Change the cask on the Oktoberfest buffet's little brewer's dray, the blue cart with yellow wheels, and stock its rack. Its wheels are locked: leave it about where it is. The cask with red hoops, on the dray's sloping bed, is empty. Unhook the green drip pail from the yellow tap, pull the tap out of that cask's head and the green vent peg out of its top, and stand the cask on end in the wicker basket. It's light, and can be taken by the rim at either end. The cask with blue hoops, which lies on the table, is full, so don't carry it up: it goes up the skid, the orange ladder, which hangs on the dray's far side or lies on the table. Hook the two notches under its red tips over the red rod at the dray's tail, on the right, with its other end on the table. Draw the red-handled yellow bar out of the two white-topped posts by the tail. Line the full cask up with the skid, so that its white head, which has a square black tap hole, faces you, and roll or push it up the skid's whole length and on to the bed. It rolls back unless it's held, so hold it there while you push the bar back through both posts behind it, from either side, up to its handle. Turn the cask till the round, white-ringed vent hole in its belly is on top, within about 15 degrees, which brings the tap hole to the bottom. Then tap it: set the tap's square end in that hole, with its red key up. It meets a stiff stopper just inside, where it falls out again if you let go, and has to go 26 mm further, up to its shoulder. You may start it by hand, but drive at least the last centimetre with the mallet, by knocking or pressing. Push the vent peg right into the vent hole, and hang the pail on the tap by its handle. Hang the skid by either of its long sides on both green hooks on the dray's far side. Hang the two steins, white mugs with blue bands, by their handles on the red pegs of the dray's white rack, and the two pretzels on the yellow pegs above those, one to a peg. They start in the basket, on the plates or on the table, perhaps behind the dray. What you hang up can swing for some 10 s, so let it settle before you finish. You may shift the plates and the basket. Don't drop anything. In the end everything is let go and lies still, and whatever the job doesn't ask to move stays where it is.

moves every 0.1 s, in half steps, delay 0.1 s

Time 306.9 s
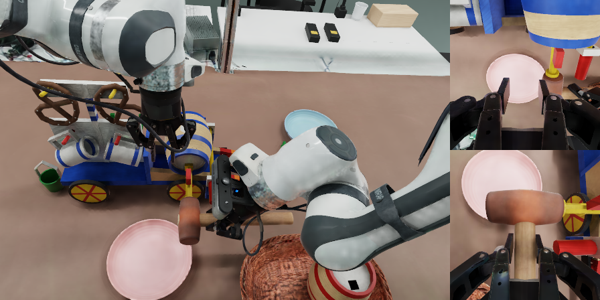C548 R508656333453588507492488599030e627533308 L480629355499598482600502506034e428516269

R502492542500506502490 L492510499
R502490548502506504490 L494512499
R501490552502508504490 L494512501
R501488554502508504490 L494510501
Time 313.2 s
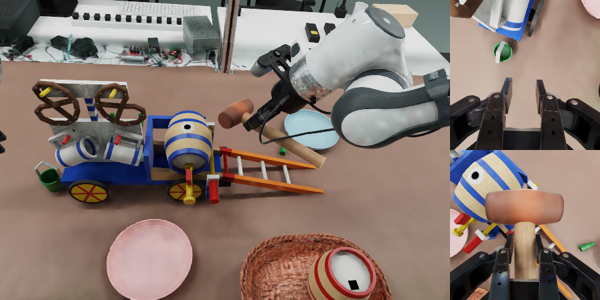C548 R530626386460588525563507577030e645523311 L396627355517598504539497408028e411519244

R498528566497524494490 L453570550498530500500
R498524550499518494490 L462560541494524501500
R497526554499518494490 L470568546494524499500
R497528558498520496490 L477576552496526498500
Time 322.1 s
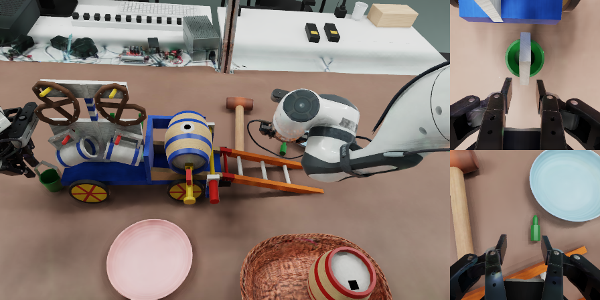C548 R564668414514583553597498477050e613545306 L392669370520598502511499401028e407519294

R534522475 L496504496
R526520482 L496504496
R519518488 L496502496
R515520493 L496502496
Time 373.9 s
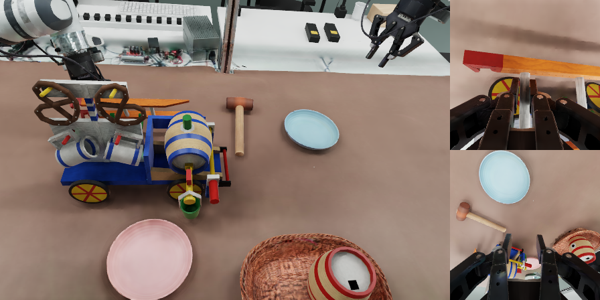C548 R613601427472594483557502418036e664522324 L422662420529585457593487536012e391559339

L500502480486500499490
L502504478486500499490
L502504472486500499490
L505504470486500499490
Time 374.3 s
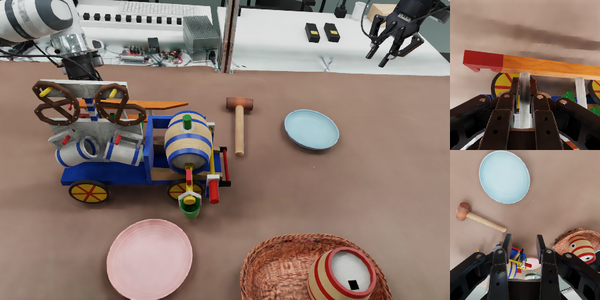C548 R613601427472594483557502418036e664522324 L422663416528582450593490536012e391561340

L505504466486500497490
L505502464486500497490
L505502462486498497490
L507502463486498497490
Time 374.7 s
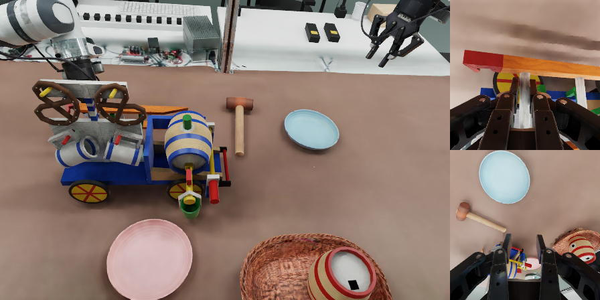C548 R613601427472594483557502418036e664522324 L422663411528578444593492536012e391562341

L508502461486498497490
L510502459484498497490
L509510465486498497490
L509518471486498497490
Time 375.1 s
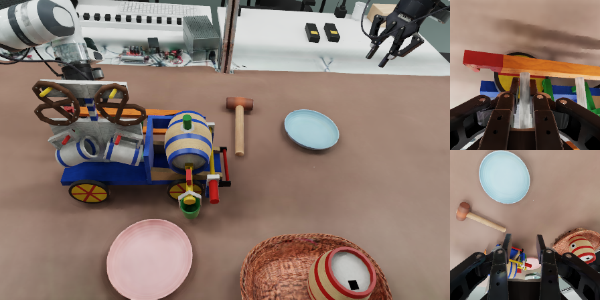C548 R613601427472594483557502418036e664522324 L422664406529573438593495537012e390563341

L508524479488498497490
L507528485488498495490
L507526493490498495490
L506522497490498495490
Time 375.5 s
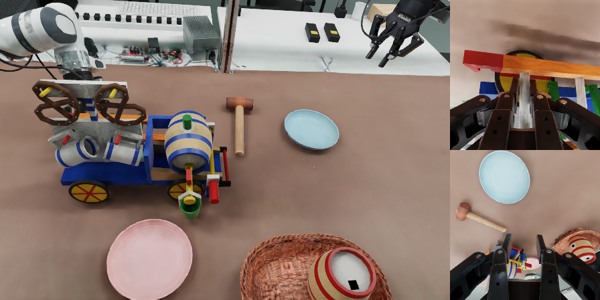C548 R613601427472594483557502418036e664522324 L422668403529570434593497537012e390567343

L506518499492498495490
L506516501492498497490
L506516501494498497490
L506516501494498497490
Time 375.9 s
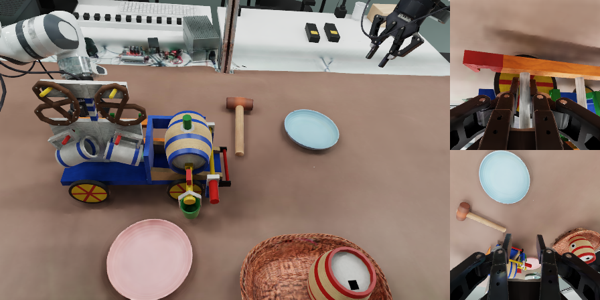C548 R613601427472594483557502418036e664522324 L422671403529567432593497537012e391571345

L506510501
L504506500
L504504500
L504504500
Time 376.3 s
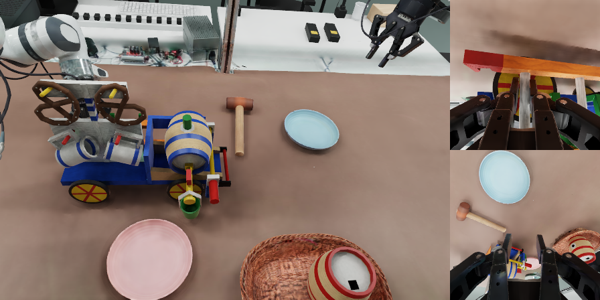C548 R613601427472594483557502418036e664522324 L423672403530565430593498537012e391573345

L504504502
L504504502
L504504502
L504504500
L504504500
L504504500
L504504500
L504504500
L504504500
L502504500
L502504502
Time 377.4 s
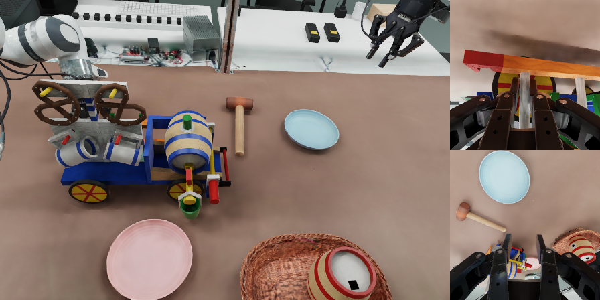C548 R613601427472594483557502418036e664522324 L423672403531565430592497538012e391573345

L502504502
L502504502
L502504502
L502504502
L502504502
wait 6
L500502500500500500514
L500500500500500500511
L498500500500500500511
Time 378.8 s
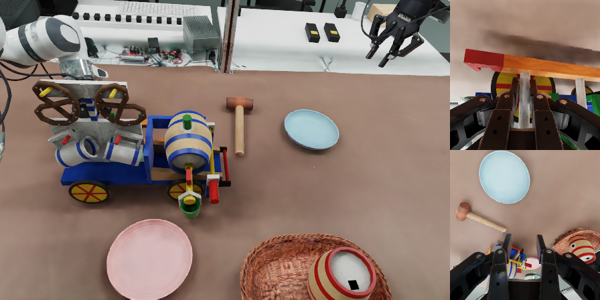C548 R613601427472594483557502418036e664522324 L423673403531565431592497538020e391574346

L498496496
L491480505
L484464517
L480454526
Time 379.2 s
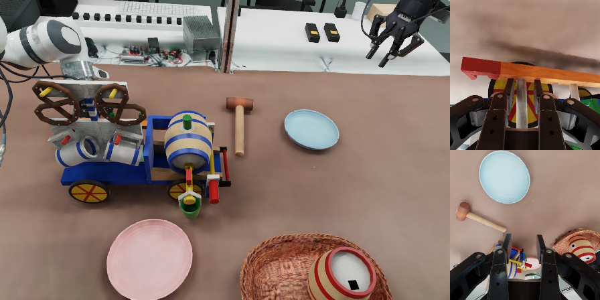C548 R613601427472594483557502418036e664522324 L424674404532566432592496539023e392575346

L475446530
L473442534498502502500
L473438536502502502500
L475434536510502503500
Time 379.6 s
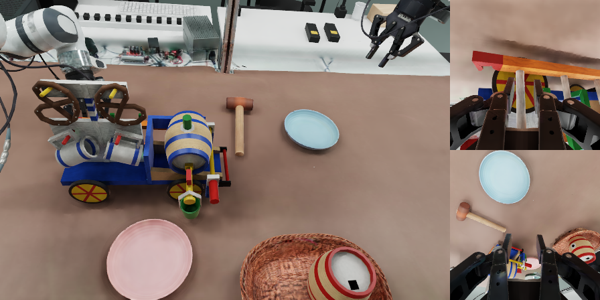C548 R613601427472594483557502418036e664522324 L421667411532568434592495540023e393576347

L475426534518504504500
L473420528522504504500
L474414526526506504500
L474416516524508504500
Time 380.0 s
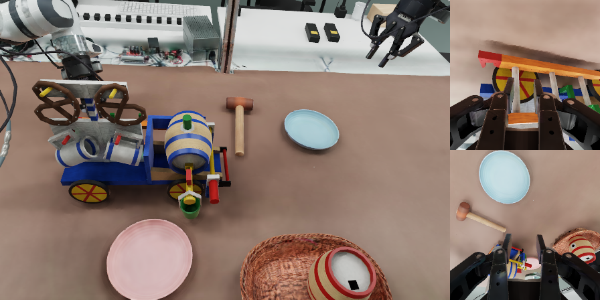C548 R613601427472594483557502418036e664522324 L420658420532576443591492541023e394572346

L474424504522508504500
L475448488514508501500
L478466476506508501500
L481480470500510500500
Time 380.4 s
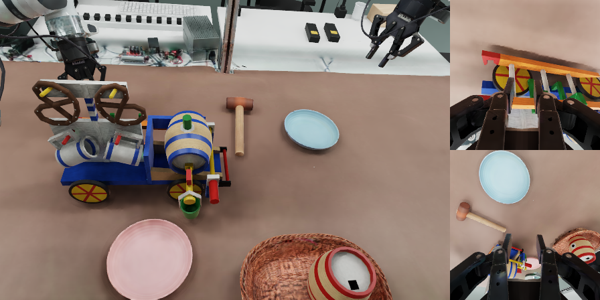C548 R613601427472594483557502418036e664522324 L419652423531581450591490540023e393566344

L485486471498508500500
L486488475500508500500
L486486477500508500500
L484482476500508500500
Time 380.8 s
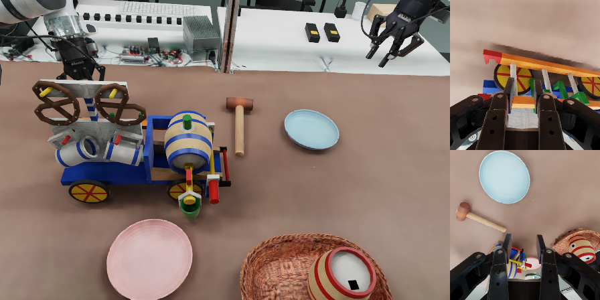C548 R613601427472594483557502418036e664522324 L419653422531581449591490540023e393565343

L482480476500508500500
L482480476500508500500
L482480476500508500500
L482478476498508500500
L484478476498508500500
L484478476498508500500
L484478476498508500500
L484478476498508500500
L484478476498508500500
L484480476498508500500
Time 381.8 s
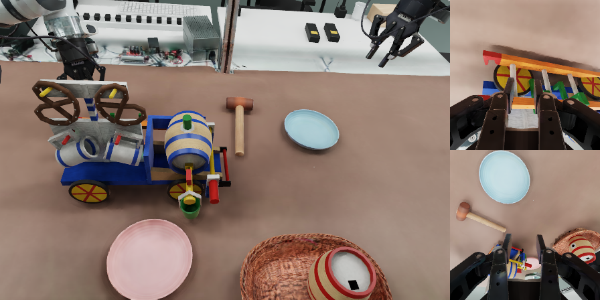C548 R613601427472594483557502418036e664522324 L419652422531580449592490539023e392564342

L484484480500506502500
L487492487
L491498489
L495502493
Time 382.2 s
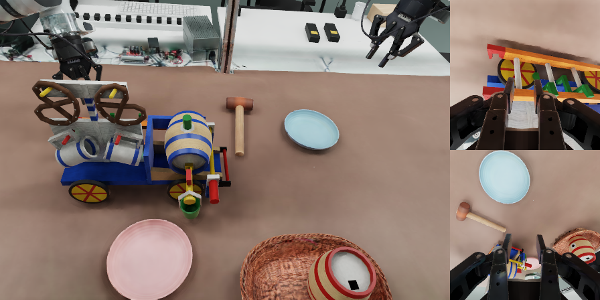C548 R613601427472594483557502418036e664522324 L418650420530580448592490538023e392562341

L496504496
L496504500
L494504499
L494504501
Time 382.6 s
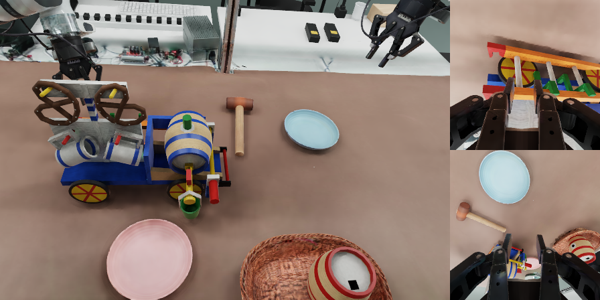C548 R613601427472594483557502418036e664522324 L418650419530580448592490538023e392562341

L494504501
L494504501
L494504501
L494504501
L496502502
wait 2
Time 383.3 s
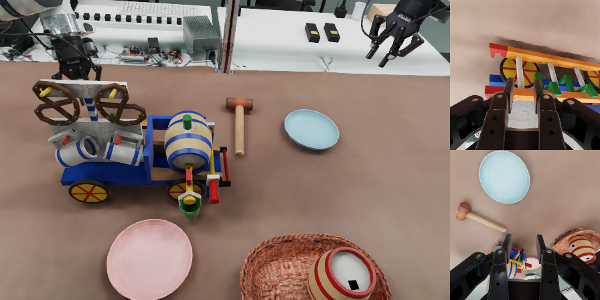C548 R613601427472594483557502418036e664522324 L417650419529580448592491537023e392562341

hold
hold
hold
hold
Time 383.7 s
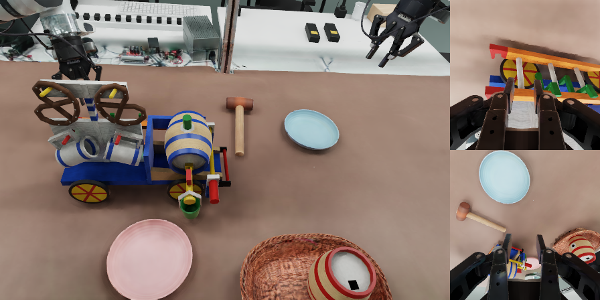C548 R613601427472594483557502418036e664522324 L417650420529581448592491537023e392562341

hold
hold
hold
hold
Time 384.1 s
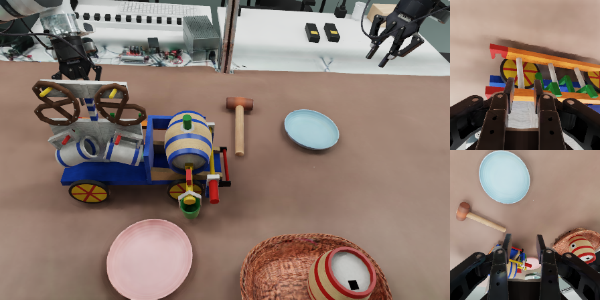C548 R613601427472594483557502418036e664522324 L417650419529581448592491537023e392562341

hold
hold
hold
hold
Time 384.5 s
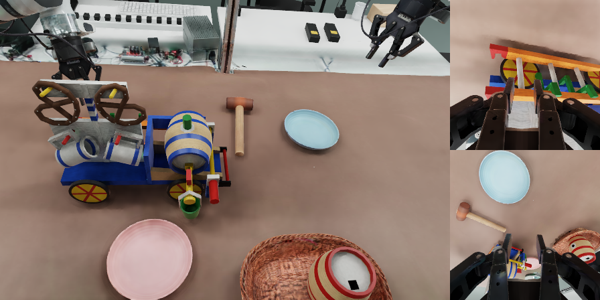C548 R613601427472594483557502418036e664522324 L417650419529581448592491537023e392562341

hold
hold
hold
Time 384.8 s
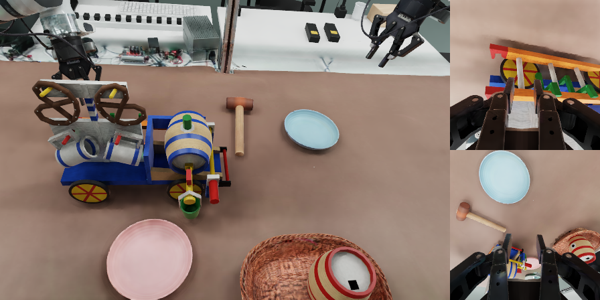C548 R613601427472594483557502418036e664522324 L417650419529581448592491537023e392562341

hold
hold
hold
hold
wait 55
done
